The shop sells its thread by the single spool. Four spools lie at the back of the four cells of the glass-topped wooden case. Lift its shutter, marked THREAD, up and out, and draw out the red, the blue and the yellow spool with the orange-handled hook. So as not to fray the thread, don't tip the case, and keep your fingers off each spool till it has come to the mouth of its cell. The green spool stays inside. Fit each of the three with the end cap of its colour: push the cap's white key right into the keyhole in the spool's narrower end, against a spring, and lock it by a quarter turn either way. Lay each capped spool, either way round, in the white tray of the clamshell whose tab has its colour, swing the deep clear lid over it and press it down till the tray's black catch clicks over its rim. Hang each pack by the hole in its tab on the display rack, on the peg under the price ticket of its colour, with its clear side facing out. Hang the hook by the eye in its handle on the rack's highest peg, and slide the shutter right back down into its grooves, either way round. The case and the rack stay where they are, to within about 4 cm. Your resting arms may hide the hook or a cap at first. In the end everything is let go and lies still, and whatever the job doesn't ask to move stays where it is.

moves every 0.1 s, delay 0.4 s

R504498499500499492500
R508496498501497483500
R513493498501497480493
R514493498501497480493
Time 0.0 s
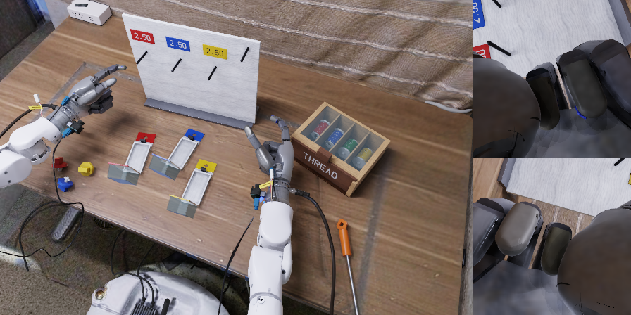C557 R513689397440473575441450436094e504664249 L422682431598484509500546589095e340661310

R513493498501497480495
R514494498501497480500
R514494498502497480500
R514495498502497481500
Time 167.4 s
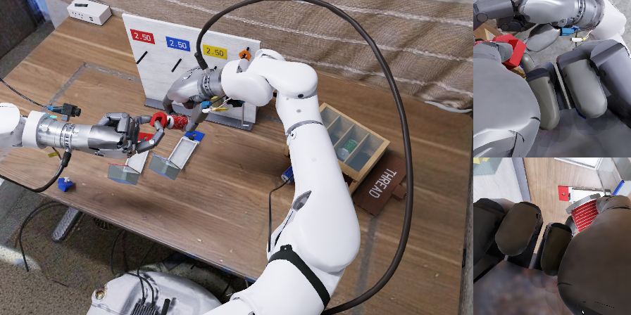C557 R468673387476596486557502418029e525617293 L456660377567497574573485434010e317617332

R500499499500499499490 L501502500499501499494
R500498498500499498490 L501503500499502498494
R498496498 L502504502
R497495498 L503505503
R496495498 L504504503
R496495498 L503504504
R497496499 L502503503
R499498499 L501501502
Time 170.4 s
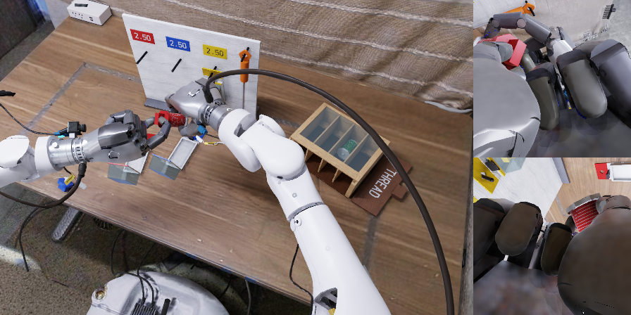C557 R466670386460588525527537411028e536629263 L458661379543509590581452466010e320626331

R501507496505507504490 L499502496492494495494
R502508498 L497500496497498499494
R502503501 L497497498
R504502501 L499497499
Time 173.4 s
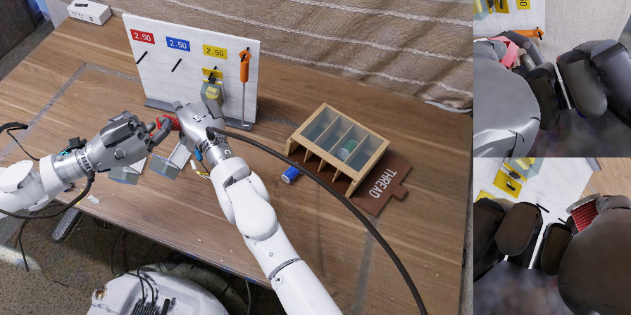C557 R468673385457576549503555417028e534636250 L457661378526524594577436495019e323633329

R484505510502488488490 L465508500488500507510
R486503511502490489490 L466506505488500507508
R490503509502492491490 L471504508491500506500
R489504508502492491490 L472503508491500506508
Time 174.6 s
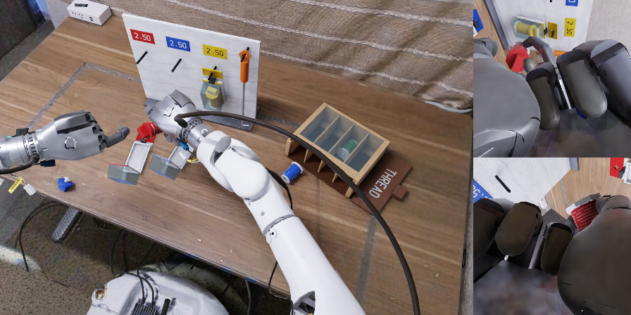C557 R456679390469585542543552426028e531636266 L431667375517556581587453514036e303610315

R491507506502493492490 L464504504487502507500e485504452
R487509507501491491490 L455502505483502509500e483510448
R486510508501490490490 L445499507479501510500e484512448
R488508509502491491490 L439494511478499510500e484512450
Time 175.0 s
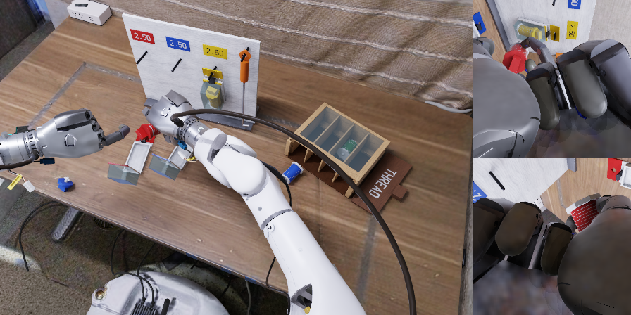C557 R454681390472587541549550429028e530636269 L429668377516557580588455515043e302611314

R487508509502491491490 L425493516476497511500e485506456
R492505506501495494490 L429489516479496509500e486505461
R490506506501494494490 L425490517479496509500e489500471
R491509506501493492490 L434491516482497508500e493498483
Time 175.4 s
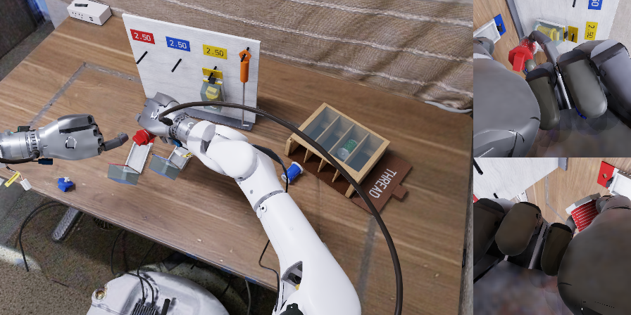C557 R450686392479589540564543437028e527635276 L426675376514565575591462515043e301614310

R487511507501492491490 L443495518486497508500
R485512508502490490490 L457502518489498507500
R486511507502491491490 L469507512491499507500
R486512508502491490490 L469508512490499507500e506482518
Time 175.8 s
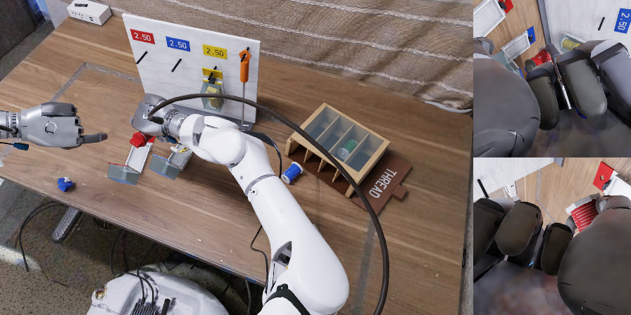C557 R446690394484591539574537444028e524633283 L410676379506581558594476523043e299615303

R485515508502490489490 L467510510488500508500e508483523
R486513507501492491490 L470508513491500507500
R485514507501492491490 L484502510496499503500
R486517508501491490490 L496499505e502515503
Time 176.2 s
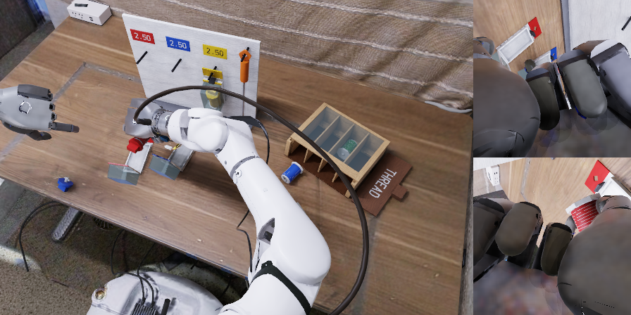C557 R441696396492591540585527455028e518631291 L394677383497590543596490527043e300608306

R485516506501491491490 Le501523499
R488512506501493493490 L501499502
R491510505501495494490 L500498503
R494509504501496495490 Le502518499
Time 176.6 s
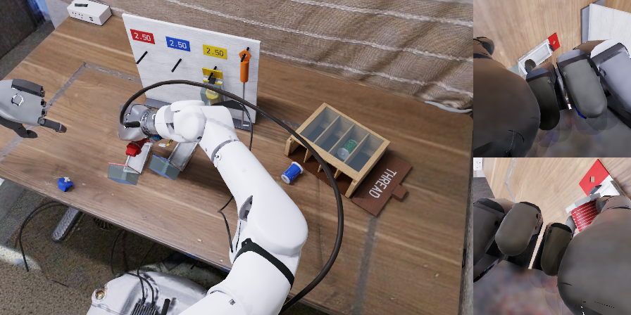C557 R436703399500591541593515467028e511628299 L385680386491594533596500528043e302605312

R495507503501496496490 Le504526499
R496505503501497497490 L502498501
R496505503501498497490 L500498502
R496505503500498497490 Le505521500
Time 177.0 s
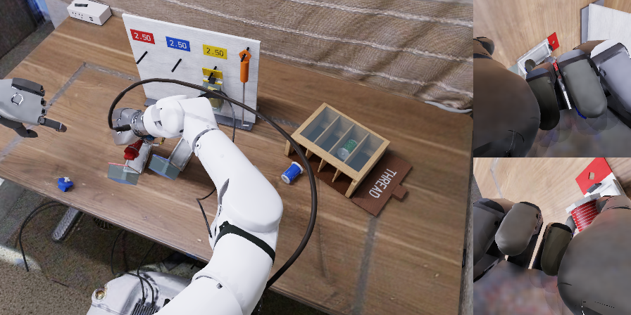C557 R432708400505590543597506476028e503626305 L385680386491594533596500528043e302610312

R496506503500497497490 Le506524500
R498503503501498498490
R499501502
R501500502
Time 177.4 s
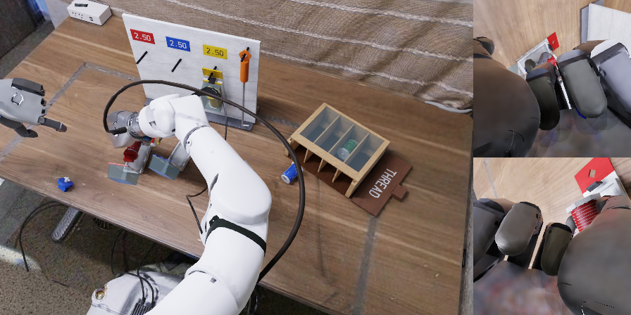C557 R430711401507590544598502480028e500626307 L385680386491594533596499528043e303615311

hold
hold
hold
hold
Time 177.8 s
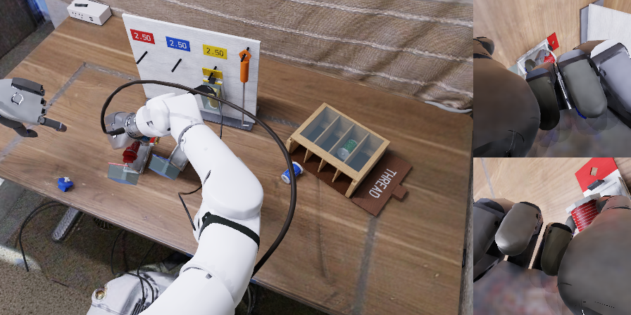C557 R429712401507589544598500483028e497625308 L385679386491594533596499528043e303619311

hold
hold
R501505501500499499490
R501510501499497499490
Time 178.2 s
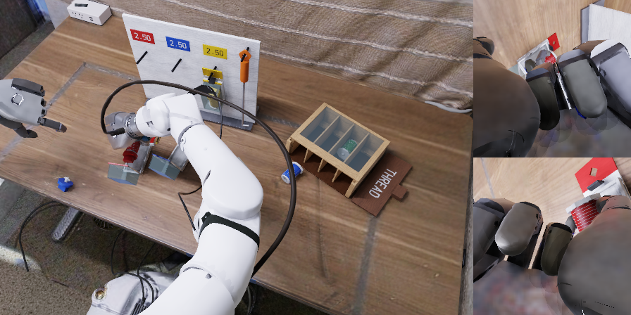C557 R429712401508589544598500483028e497625308 L385680386491594533596499528043e304620311

R499512500
R499512501
R499511499
R499513497
R499509497500500500514
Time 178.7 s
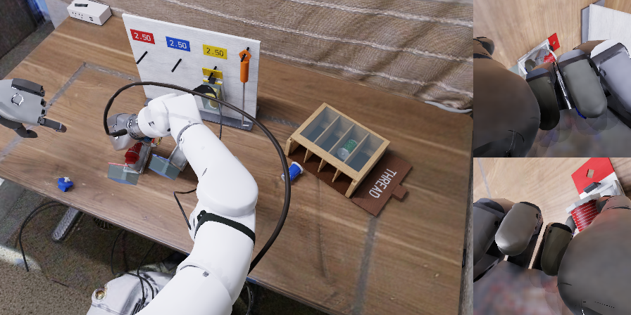C557 R430715402508589544599499485028e495625309 L385680386491594533596499528043e304620311

R498504498500500500512
R498502498500500501510
R500501499
R500502498
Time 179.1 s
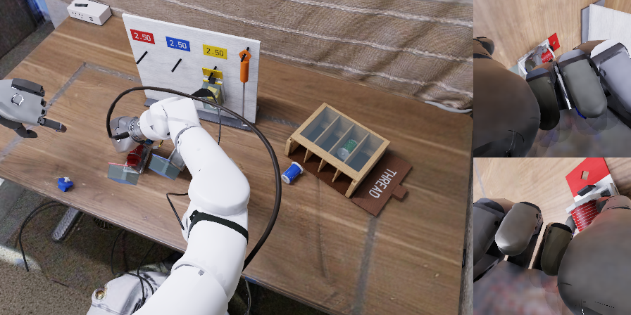C557 R430719402508589545599499485028e492626309 L385680386491594533596499528043e304620311

R500501498
hold
R500492499
R500483500
